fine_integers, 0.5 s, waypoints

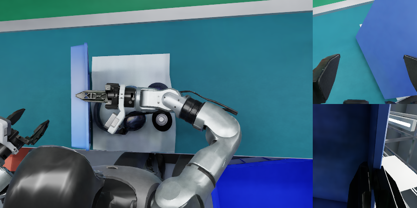R 214 113 292, -1 96 27, 4 -27 96, 3. L 154 286 227, 75 -29 -60, -33 -94 3, 82. Camera 155 -192 850, 8 20 -98, 5 -98 -20
21433,11288,29246,-197,-18741,-24738,298,15398,28583,22659,26232,-4318,13063,8170

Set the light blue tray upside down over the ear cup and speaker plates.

21438,11397,29543,-151,-18654,-24830,0,15397,28592,22667,26239,-4324,13064,8175
